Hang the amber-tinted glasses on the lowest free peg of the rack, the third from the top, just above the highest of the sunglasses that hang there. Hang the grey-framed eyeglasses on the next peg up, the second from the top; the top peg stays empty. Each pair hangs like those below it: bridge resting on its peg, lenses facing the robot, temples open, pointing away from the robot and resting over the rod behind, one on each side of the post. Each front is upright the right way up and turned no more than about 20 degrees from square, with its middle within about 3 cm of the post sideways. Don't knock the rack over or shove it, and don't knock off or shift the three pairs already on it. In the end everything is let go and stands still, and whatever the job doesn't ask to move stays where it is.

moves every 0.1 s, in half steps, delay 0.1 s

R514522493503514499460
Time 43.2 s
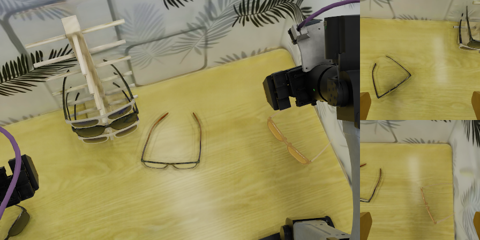C573 R558688325487588545595499531093 L426688281482588544593501535093

R527544483504528500460
R540560476509544499460
R549550477519552497474
R554544484525558497484
R555546488525562497500
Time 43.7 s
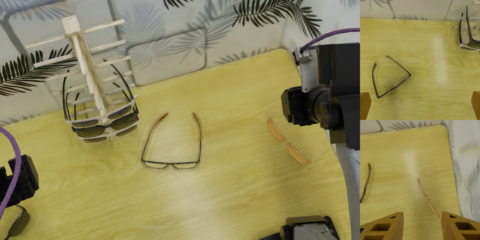C573 R563702318497589545599497512029 L426688281482588544593501535093

R555548488525564497500
R551550486523564497500
R547548480526564495500
R544548477526564495500
R537548472526564495500
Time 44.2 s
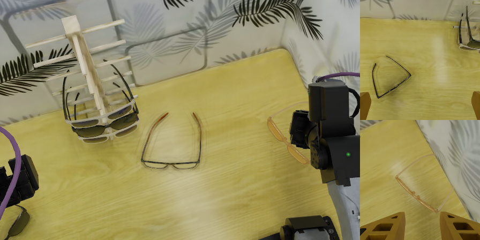C573 R571717311516586548597495476029 L426688281482588544593501535093

R536548470526566495500
R533546468523564497500
R532538470521560496500
R532528474521554496500
R526512485519540495500
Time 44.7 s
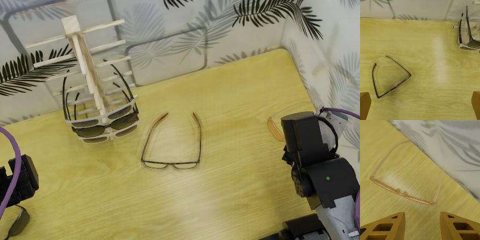C573 R574730304533582546585495448029 L426688281482588544593501535093

R525510487517534496500
R521508485515530495500
R519512484511526494500
R518510483509524495500
R519508484509522495500
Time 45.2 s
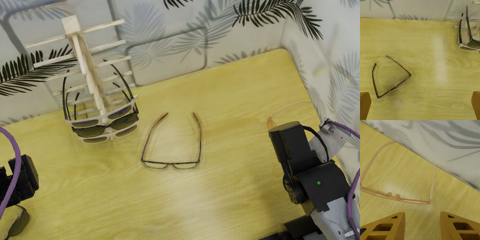C573 R575733302540580546577499436029 L426688281482588544593501535093

R520508482507520494500
R519510480506518492500
R519508480506518492500
R520504482504514491500
R521500485501512492500
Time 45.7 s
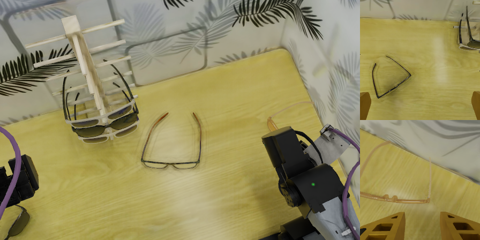C573 R575736300542579545571502430029 L426688281482588544593501535093

R519498486499508491500
R519496486499506491500
R518496488499506491500
R518496488499506491500
R516498487498504490500
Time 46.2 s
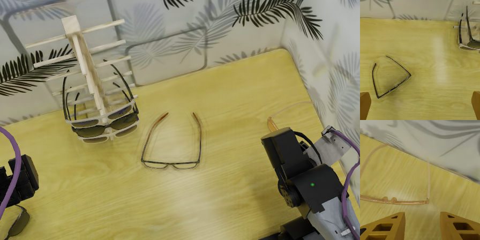C573 R576735300544578545569502428029 L426688281482588544593501535093

R512500488497502492500
R508500490
R502500494
hold
hold
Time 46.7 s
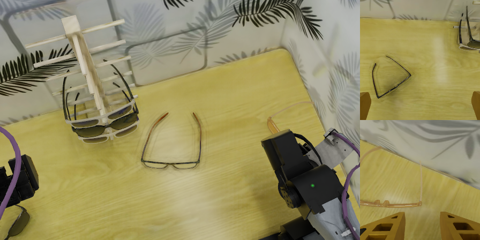C573 R578735299548576544568499427029 L426688281482588544593501535093

hold
hold
R509516510
R518532518
R523546529
R517544544507494503500
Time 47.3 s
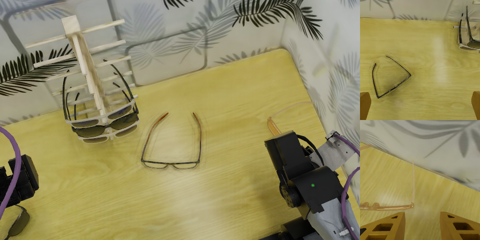C573 R582740297551577539565494425029 L426688281482588544593501535093

R509540556511488505500
R509538562513486505500
R506532563513486505500
R503526560513486505500
R500520558513486505500
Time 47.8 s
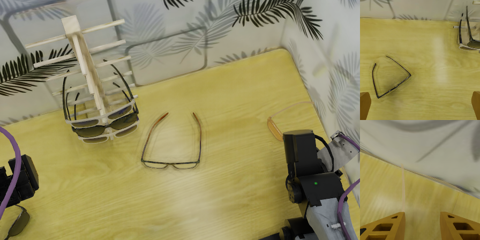C573 R587750301552576538565494425029 L426688281482588544593501535093

R499516554513488505500
R497508549513490505500
R497506544513490505500
R498504542513490505500
R499508539510492506500
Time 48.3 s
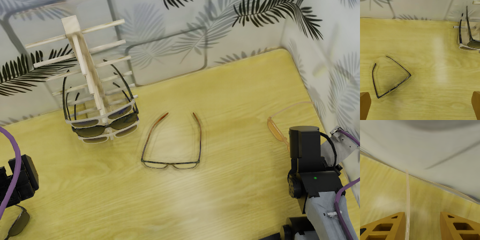C573 R589753304551576540567495426029 L426688281482588544593501535093

R496504535510492506500
R496504535511492505500
R497502533511492505500
R499502534511492505500
R501504535511494505500
